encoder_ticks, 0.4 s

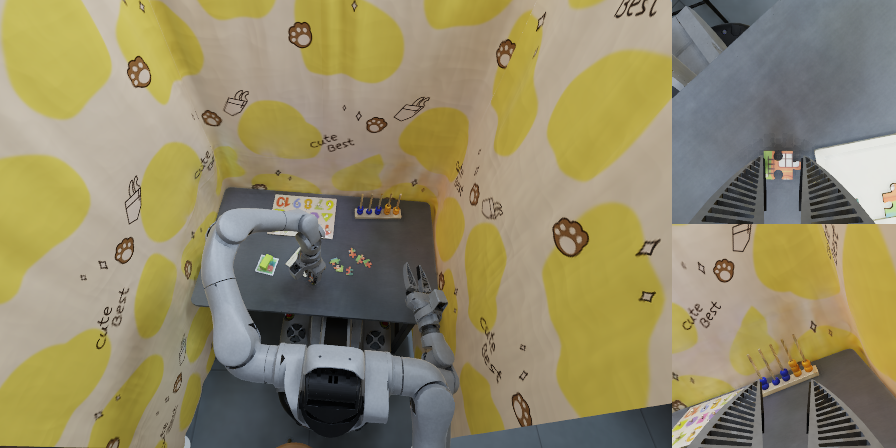R joints -141 -3 23 -153 44 -24 7, 426 -262 212, 97 16 -17, 7 -91 -41, 47. L joints -26 26 133 -98 43 -52 -25, 430 115 41, -1 0 -100, 66 75 0, 35. Camera -159 3 1384, 54 2 -84, 8 -100 2
444,2014,2307,303,2546,1778,2133,47,1747,2344,3561,931,2533,1458,1768,35

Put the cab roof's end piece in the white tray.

444,2014,2307,303,2546,1778,2133,47,1734,2357,3598,947,2321,1556,1635,31
